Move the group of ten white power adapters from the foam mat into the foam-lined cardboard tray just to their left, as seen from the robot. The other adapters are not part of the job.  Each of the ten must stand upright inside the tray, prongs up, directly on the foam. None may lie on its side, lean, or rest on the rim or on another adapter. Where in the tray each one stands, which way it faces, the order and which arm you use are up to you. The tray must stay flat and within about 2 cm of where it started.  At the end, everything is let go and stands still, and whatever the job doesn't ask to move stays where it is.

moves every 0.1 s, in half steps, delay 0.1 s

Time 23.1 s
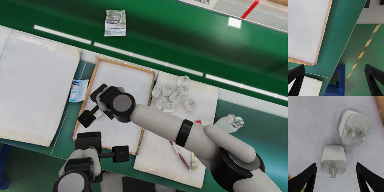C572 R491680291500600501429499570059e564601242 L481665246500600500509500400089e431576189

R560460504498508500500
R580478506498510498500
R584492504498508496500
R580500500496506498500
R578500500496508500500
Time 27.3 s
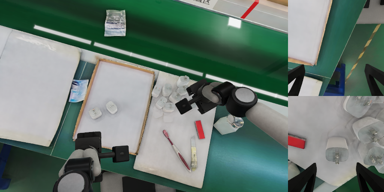C572 R572678296501600500452500588059e616586228 L481665246500600500509500400089e431576189

R494538499
R498534502
R498528502
R496524502
R496516502500498500460
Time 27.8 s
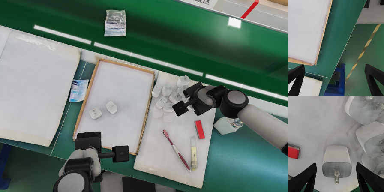C572 R572686296500600500452501588059e614591229 L481665246500600500509500400089e431576189

R496510502500500500460
R498504502500500498460
R498502502500500498461
R500484502500500498461
R504466502500500500461
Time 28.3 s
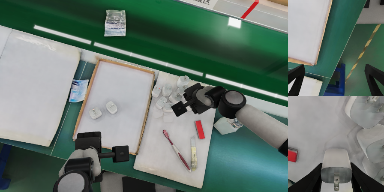C572 R571688296500600499451501587041e614592230 L481665246500600500509500400089e431576189

R492436503
R484416502
R457416506
R441426506500498498490
R427454505
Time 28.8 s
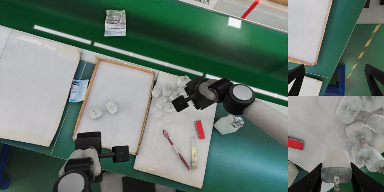C572 R567673298501600500452500588040e614586230 L481665246500600500509500400089e431576189

R417472506
R415488504
R421496504
R425496509
R424496513
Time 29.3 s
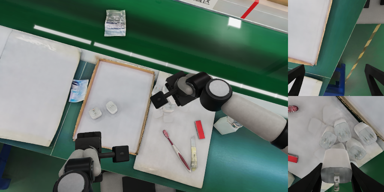C572 R548668299500600499451501587040e605587235 L481665246500600500509500400089e431576189

R423496511
R421496508
R421498506500498500490
R421498506
R423498507
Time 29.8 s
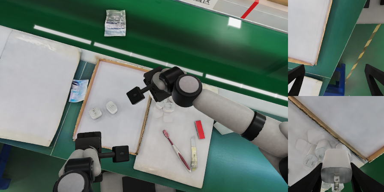C572 R530668301500600500450500587040e592590241 L481665246500600500509500400089e431576189

R421498506
R421502506
R421508504
R423516503
R424520501
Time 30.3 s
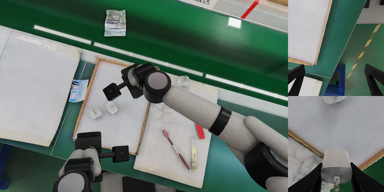C572 R512669304501600500451500587040e576594244 L481665246500600500509500400089e431576189

R430528499500496500490
R434532500
R446536499
R454534498
R468522495
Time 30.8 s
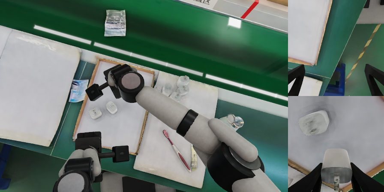C572 R500676305501600500450501587040e559598243 L481665246500600500509500400089e431576189

R478522496
R486524501
R488524499
R486518497
R488512499
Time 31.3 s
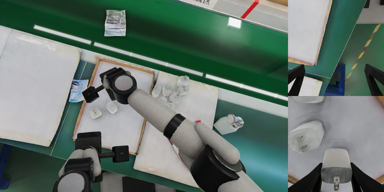C572 R496683305501600500450501587040e551599241 L481665246500600500509500400089e431576189

R490512497
R494512497
R496510498
R494510497
R494510497
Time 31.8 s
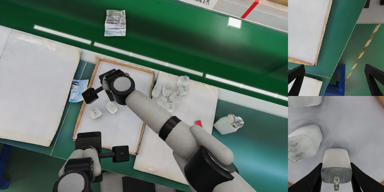C572 R495686305501600500450501587040e548600240 L481665246500600500509500400089e431576189

R496508500
R496502500500498500516
R496500498500498500516
R496500498500498500515
hold
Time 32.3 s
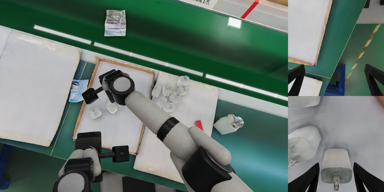C572 R495687306501600500450500586053e547601240 L481665246500600500509500400089e431576189

hold
hold
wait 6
R504484500
R506466503
R513444509502506500500
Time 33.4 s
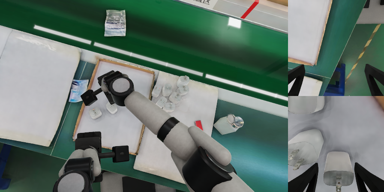C572 R493686304500600499448501585054e548600240 L481665246500600500509500400089e431576189

R523436510502512498500
R544448498500516498491
R561458494500520498491
R581480492498522498495
R587492490498522498500
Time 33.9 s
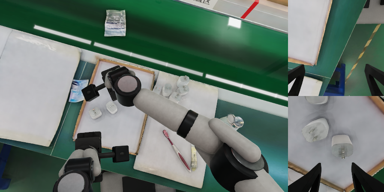C572 R499673303499600501457499590045e562596243 L481665246500600500509500400089e431576189

R586498488498520498500
R580500486500520498500
R578498487500520498500
R578500485498520500500
R578500485500522500500
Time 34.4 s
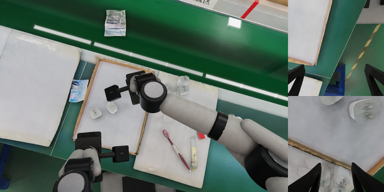C572 R516673300500600500471500596045e578595243 L481665246500600500509500400089e431576189

R580502484500522498500
R578504481498520498500
R576504481498520500500
R574506481498520500500
R564506482498518500500
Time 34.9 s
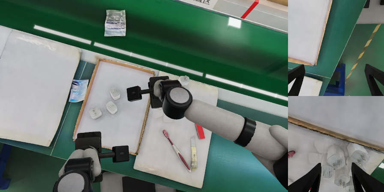C572 R535673296500600501489499599045e594593240 L481665246500600500509500400089e431576189

R543504488498512500500
R533504489498510500500
R531502493498510500500
R529504491498510500500
R522502496500508500500
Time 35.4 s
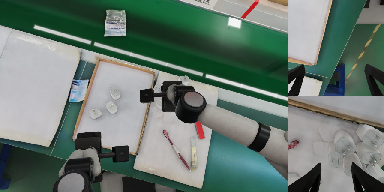C572 R545674293501600500497500600045e601593237 L481665246500600500509500400089e431576189

R515502495500506502500
R513502495500506502500
R515502493498506500500
R515502493498506500500
R509500495
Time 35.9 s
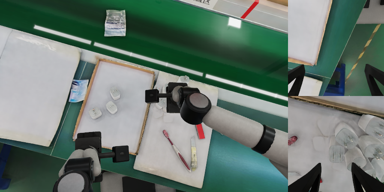C572 R548675292501600500501500600045e604594236 L481665246500600500509500400089e431576189

R509504495
R510506497498506500500
R510506497498506502500
R506502499
R506500499
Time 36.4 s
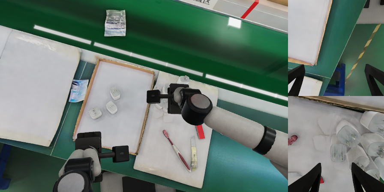C572 R550676292500600500503500600045e604595236 L481665246500600500509500400089e431576189

hold
hold
R500504500500506500500
R496508500500508500500
R492516499500510500500
R488520501498510500500
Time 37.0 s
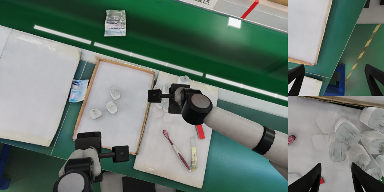C572 R550678292501600500507500600045e604596236 L481665246500600500509500400089e431576189

R492526501498508500500
R496530502500506500500
R500532500
R502530500
R500522504
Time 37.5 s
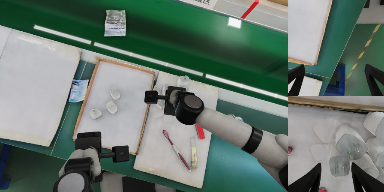C572 R549685291500600499512501599045e601601236 L481665246500600500509500400089e431576189

R499518506
R500512504502500500460
R500508504500500500460
R500502502500500500469
R500502502500500500471
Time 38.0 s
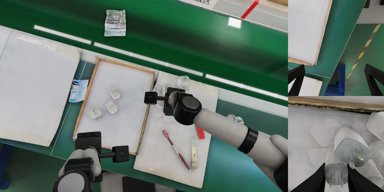C572 R549688292501600499513501599030e601603236 L481665246500600500509500400089e431576189

R504492500502498500471
R510484499502498500471
R510472497
R512464499
R506444499
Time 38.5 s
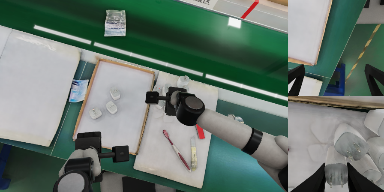C572 R550685292500600501511499599030e602601235 L481665246500600500509500400089e431576189

R504430498
R496430500498492500490
R490436499498484498490
R466456499498474500490
R448468501500468500490
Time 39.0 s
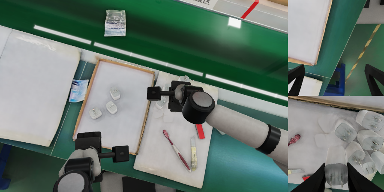C572 R548670292500600500504500600030e604592236 L481665246500600500509500400089e431576189

R433484504500464500490
R429494505502464498490
R429498505502464498490
R429500503500464498490
R429504507500464498490
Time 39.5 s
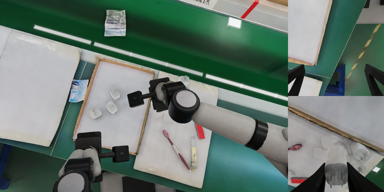C572 R532668293499600500474500597030e596589240 L481665246500600500509500400089e431576189

R431508505500464498490
R432516501500464500490
R434522502500464500490
R442530500500468498490
R448534499500470498490
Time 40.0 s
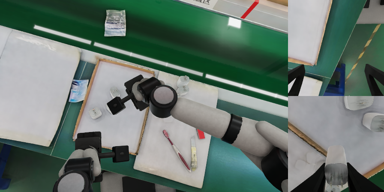C572 R517670295499600501447499585030e585592243 L481665246500600500509500400089e431576189

R456536500500470498490
R466538499500474498490
R482524500500486500490
R490522499500488500490
R494524503500486498490
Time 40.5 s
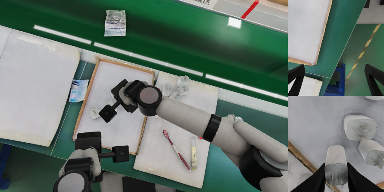C572 R507680294500600499429501571030e576597243 L481665246500600500509500400089e431576189

R494524503500486498490
R490516501500490500490
R492510503
R496510504
R500510504
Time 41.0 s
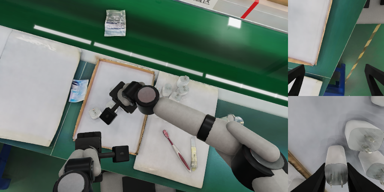C572 R506685294501600499424502565030e573599243 L481665246500600500509500400089e431576189

R500510504502498500490
R500510504
R500510504
R500506504
R500502504502498500518
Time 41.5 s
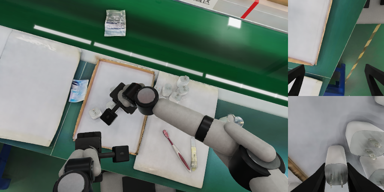C572 R506687294501600499423501564030e572601243 L481665246500600500509500400089e431576189

R500502502502498500518
R500502502502500500516
hold
hold
hold
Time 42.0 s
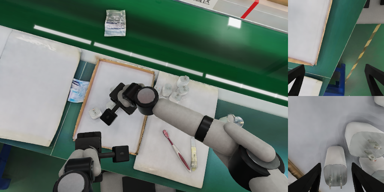C572 R506687294501600500423501564046e572601243 L481665246500600500509500400089e431576189

hold
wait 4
R502482502
R506466505
R510448505
R518440502498498498500
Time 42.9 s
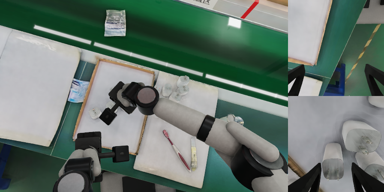C572 R505683295500600501422499563046e574599243 L481665246500600500509500400089e431576189

R536448503
R554458503498496500500
R572476503498496500500
R580488504498496498500
R576494503498494498500
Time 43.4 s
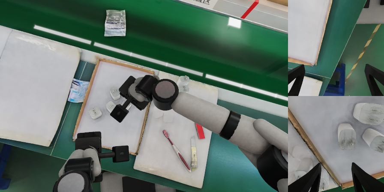C572 R516673296500600501420499561046e585592243 L481665246500600500509500400089e431576189

R572500501496494500500
R566502500498494502500
R560502500
R540502498
R528502497498496500500
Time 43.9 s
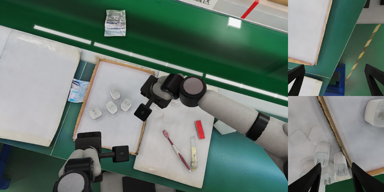C572 R533673297501600501418500558046e595589240 L481665246500600500509500400089e431576189

R525504494
R524504496
R520502498
R514502497
R510504497498496500500
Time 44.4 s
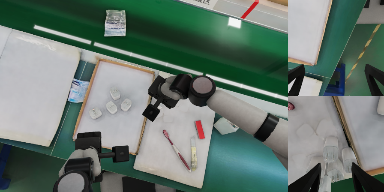C572 R538674297501600501417500556046e598588239 L481665246500600500509500400089e431576189

R513506495
R514506497
R512504499
R512508497
R510510497
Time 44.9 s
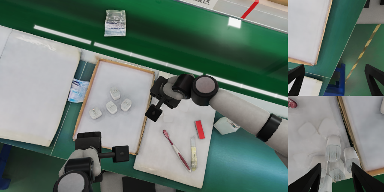C572 R539674297500600501417500555046e599588238 L481665246500600500509500400089e431576189

R514512497498498500500
R512508499
R508506499
R504502500
hold
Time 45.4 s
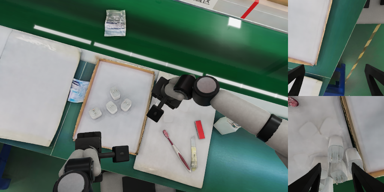C572 R541676297500600500416500555046e600588238 L481665246500600500509500400089e431576189

R504502498
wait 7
R498506498500504500500
R496510498500510500500
R494518495500516500500
R489520493500516500500
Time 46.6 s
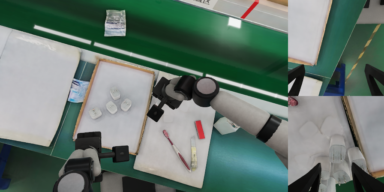C572 R542677297501600501419500558046e600589238 L481665246500600500509500400089e431576189

R489526493498512500500
R485528492498508502500
R488530497
R496532500
R498528500
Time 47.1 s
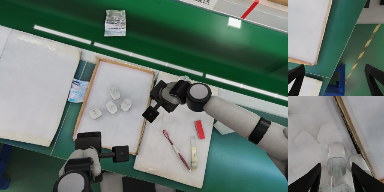C572 R541684296501600500424501565046e598593238 L481665246500600500509500400089e431576189

R494520499
R494512499500498502460
R496506502500498500460
R496502502502500500469
R498502502502502500471
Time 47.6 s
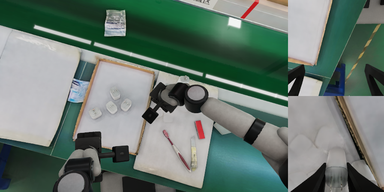C572 R541688296501600500423501564030e597595239 L481665246500600500509500400089e431576189

R500484502500502500471
R504468502500500500472
R502440502
R500424504500504500490
R481432510500508500490
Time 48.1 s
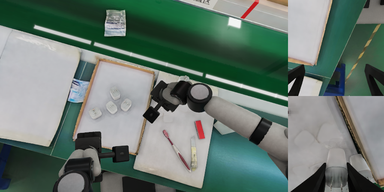C572 R541681296500600500423500564030e598592238 L481665246500600500509500400089e431576189

R466448515500510500490
R444470517500512502490
R424480521500512504490
R419492522498512504490
R422502519498512502490
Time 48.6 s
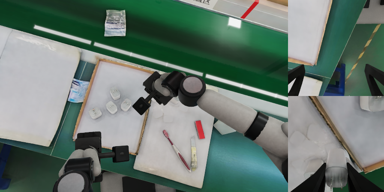C572 R531673300501600501429500571030e593590241 L481665246500600500509500400089e431576189

R424510519500512500490
R424512519500510500490
R430514517498510502490
R436518514498510502490
R449522509500508502490
